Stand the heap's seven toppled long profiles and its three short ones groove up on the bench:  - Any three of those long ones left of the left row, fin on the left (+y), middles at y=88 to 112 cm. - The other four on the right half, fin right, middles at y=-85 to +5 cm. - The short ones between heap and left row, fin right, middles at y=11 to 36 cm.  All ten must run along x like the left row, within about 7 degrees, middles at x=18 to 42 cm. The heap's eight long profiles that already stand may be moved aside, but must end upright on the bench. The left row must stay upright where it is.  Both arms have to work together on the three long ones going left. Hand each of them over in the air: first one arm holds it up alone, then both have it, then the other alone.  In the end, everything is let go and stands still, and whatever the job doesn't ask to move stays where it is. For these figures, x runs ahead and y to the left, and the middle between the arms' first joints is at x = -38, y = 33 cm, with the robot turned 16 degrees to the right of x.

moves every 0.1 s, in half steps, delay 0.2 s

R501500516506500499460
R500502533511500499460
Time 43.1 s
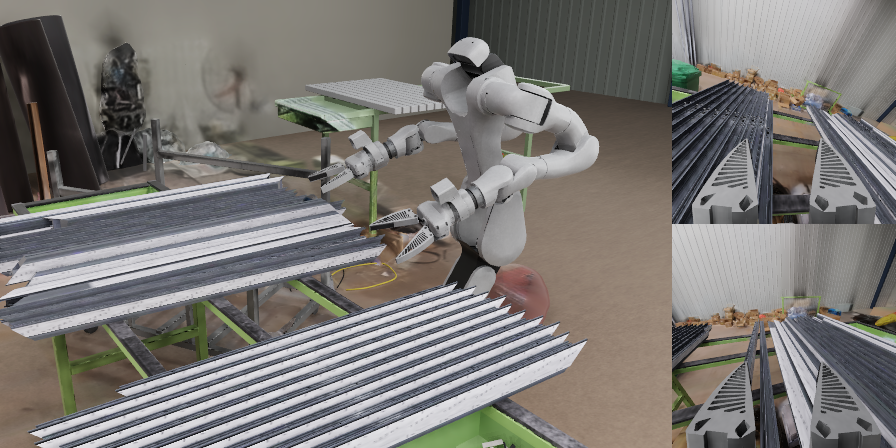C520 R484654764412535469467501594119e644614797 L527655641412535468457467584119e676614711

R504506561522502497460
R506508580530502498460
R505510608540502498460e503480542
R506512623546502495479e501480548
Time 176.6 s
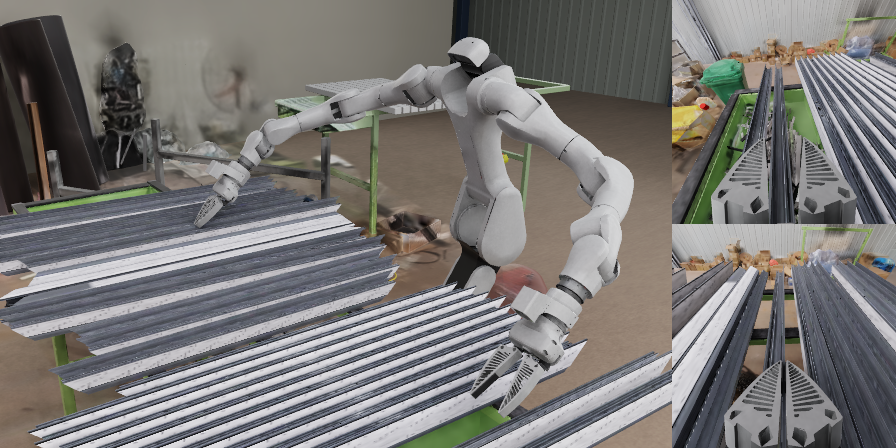C520 R384696789441571462446500584004e516613824 L567684514436564458449505586063e656602623

R497492498
R497496500
hold
hold
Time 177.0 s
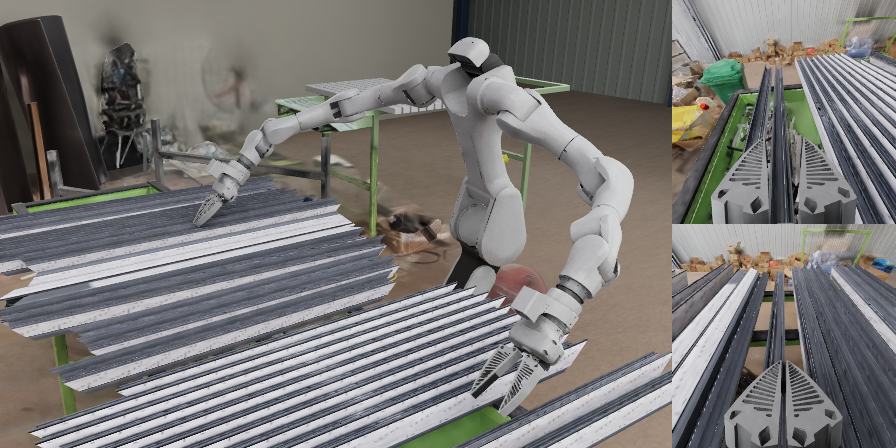C520 R383695789440571462446500584004e516613824 L567684514436564458449505586063e656602623

hold
hold
R500500500500500500518
R500500500500500500518
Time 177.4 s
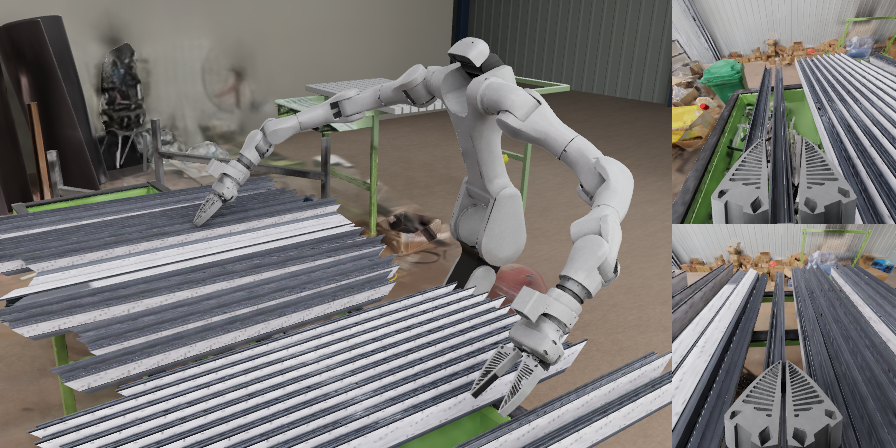C520 R383695789440571462446500584006e516613824 L567684514436564458449505586063e656602623

R500500500500500500515
R503504500
hold
hold
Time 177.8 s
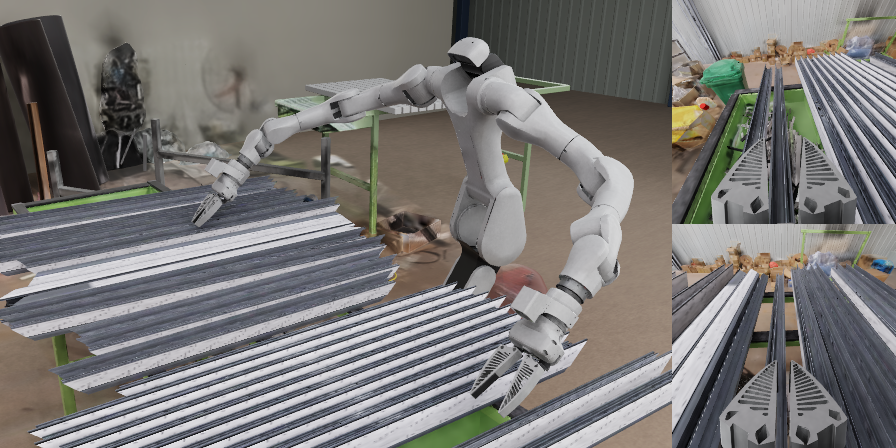C520 R383694788440570462446500584021e516613824 L567684514436564458449505586063e656602623

hold
R505488504
R508474506
R510458510
R510450513
R505462504495502496540
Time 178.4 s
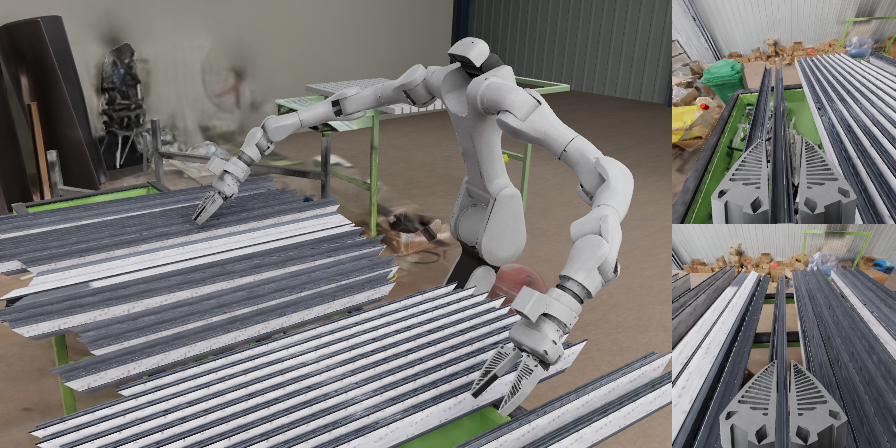C520 R384690789440570462446500584021e516611826 L567684514436564458449505586063e656602623

R497474490492502494540
R492476468482502491524
R489474451474500488505
R498486438467502484500
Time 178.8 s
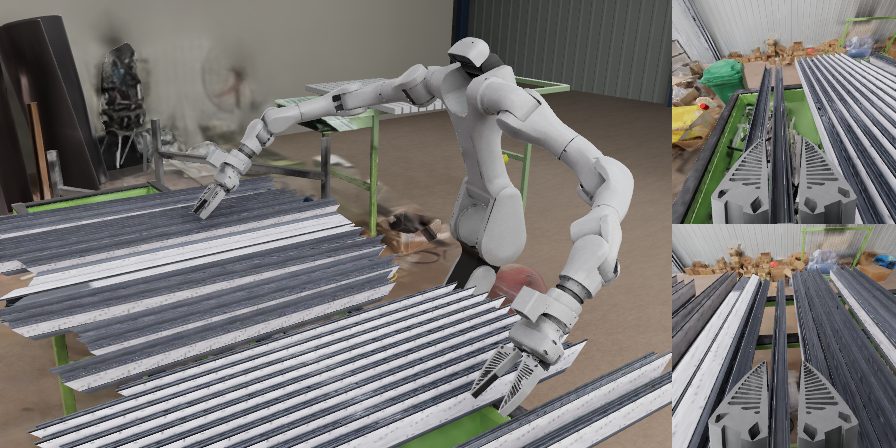C520 R385685786444570456447510584060e515609825 L567684514436564458449505586063e656602623

R505500428464502485500
R517518432465502486500
R518524441469502491500
R516526457478502493500
